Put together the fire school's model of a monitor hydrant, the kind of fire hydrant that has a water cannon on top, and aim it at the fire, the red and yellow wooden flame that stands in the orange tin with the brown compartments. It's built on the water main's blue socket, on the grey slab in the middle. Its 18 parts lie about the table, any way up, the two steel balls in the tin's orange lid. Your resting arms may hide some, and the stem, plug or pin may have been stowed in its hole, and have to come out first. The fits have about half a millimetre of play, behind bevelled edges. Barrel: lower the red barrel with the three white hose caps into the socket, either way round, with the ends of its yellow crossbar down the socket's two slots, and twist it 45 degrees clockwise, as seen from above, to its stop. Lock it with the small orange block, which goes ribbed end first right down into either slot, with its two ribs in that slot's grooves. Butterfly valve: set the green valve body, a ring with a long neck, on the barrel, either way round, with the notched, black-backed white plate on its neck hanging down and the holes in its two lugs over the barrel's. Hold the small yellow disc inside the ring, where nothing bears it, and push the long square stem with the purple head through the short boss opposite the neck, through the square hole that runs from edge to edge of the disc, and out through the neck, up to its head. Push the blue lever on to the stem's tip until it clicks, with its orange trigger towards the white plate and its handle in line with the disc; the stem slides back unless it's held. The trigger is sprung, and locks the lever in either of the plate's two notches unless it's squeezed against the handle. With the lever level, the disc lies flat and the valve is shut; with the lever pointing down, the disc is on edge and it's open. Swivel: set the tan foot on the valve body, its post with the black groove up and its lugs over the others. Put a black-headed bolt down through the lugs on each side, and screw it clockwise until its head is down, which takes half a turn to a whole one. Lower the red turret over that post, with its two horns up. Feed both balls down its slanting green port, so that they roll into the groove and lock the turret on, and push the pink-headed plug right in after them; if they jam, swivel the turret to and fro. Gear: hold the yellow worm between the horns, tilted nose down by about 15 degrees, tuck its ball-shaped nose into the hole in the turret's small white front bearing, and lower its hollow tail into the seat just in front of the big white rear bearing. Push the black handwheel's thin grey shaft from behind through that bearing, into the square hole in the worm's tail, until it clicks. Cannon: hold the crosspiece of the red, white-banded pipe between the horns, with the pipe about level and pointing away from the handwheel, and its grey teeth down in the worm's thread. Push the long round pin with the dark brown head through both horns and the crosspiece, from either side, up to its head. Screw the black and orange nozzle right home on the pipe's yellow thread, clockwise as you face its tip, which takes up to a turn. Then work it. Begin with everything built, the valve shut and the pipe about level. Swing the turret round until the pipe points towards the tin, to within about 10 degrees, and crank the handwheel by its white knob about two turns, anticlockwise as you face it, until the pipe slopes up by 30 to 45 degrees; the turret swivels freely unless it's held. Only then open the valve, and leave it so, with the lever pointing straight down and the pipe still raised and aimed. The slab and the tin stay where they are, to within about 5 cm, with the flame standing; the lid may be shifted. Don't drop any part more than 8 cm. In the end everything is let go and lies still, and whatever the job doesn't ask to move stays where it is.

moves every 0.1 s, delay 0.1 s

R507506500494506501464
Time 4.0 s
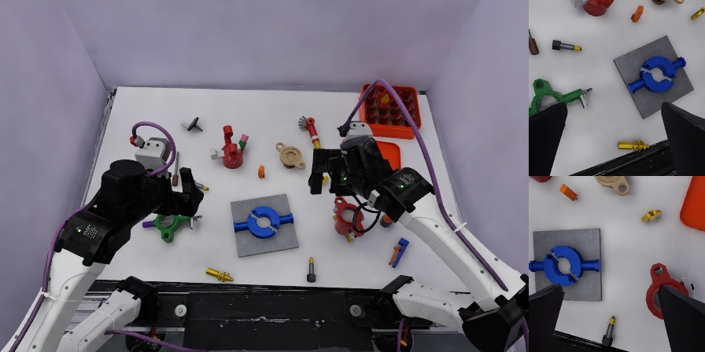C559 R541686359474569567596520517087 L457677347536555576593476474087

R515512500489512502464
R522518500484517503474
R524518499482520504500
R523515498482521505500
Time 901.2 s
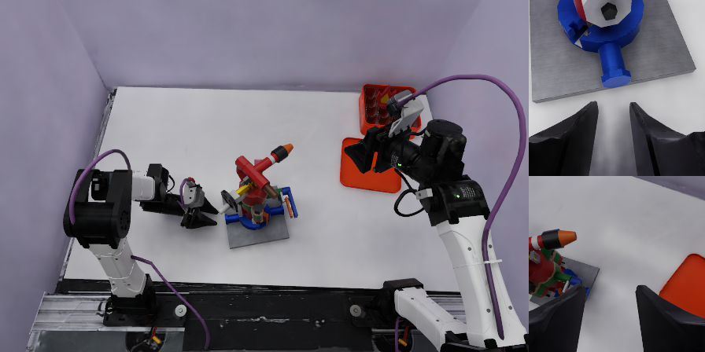C559 R552658367444532576582516555045 L470735355594534500501498400029

L501498501
hold
hold
hold
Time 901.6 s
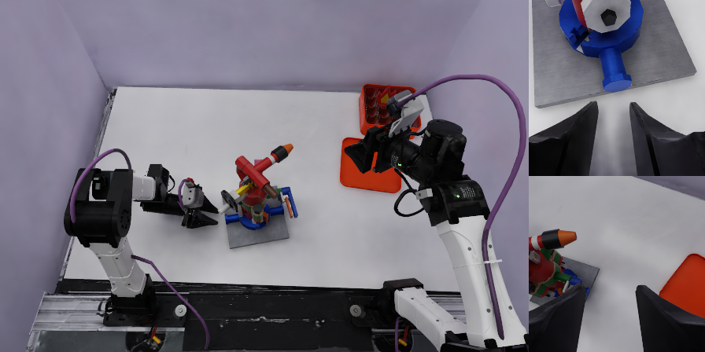C559 R552658367444532576582516555045 L470735355595531500500500400029

hold
L501499502500499501471
L503500504500499501471
L504500504501499501483
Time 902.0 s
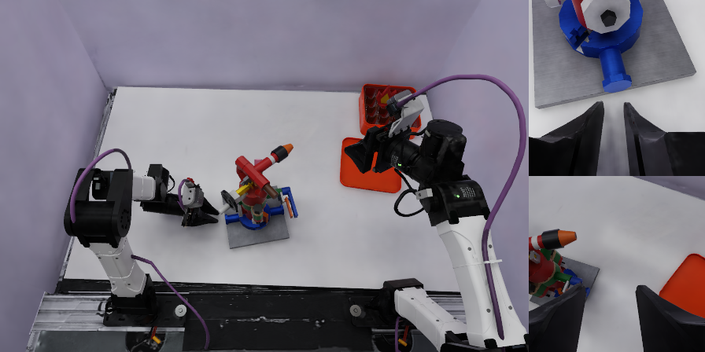C559 R552658367444532576582516555045 L470735355595531500500500400009

L505500503
L504500502
L504500500
L504500499
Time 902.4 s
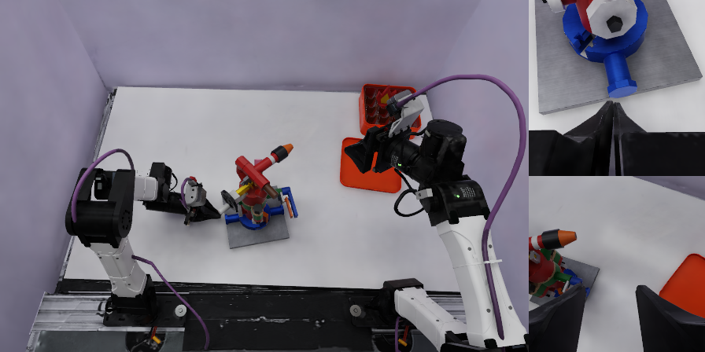C559 R552658367444532576582516555045 L472735356595531500500501400000

L504500498
L503499498
L501498499
L503496501
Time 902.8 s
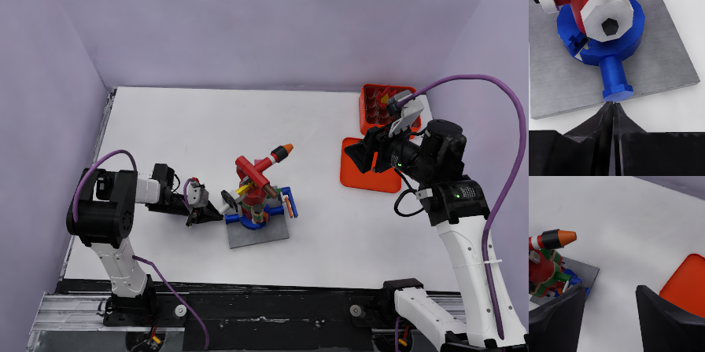C559 R552658367444532576582516555045 L473736355595531499500498400000

L505496502
L507494500502500500500
L507493499502500499500
L507492501503500498500
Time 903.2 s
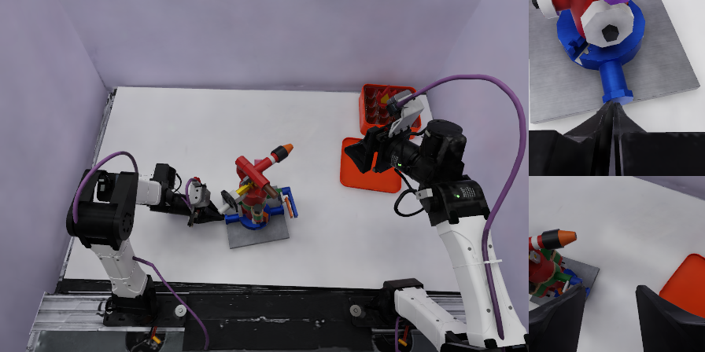C559 R552658367444532576582516555045 L474735355595531499500498400000

L509491502504501497500
L511490502504501497500
L514490502505502497500
L516490502506503498500
